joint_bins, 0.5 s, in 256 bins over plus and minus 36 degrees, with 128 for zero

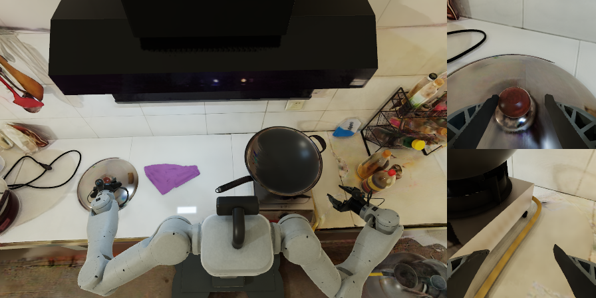R joints -131 -54 152 -92 18 13 80, 260 -500 152, 72 42 -55, 50 -87 -1, 82. L joints -40 32 60 -89 -75 11 8, 353 643 70, 73 36 -58, 45 -90 0, 60. Camera -131 46 1276, 48 -1 -87, -1 -100 1

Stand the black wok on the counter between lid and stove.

128 128 128 128 128 128 128 255 182 147 47 74 140 169 90 173
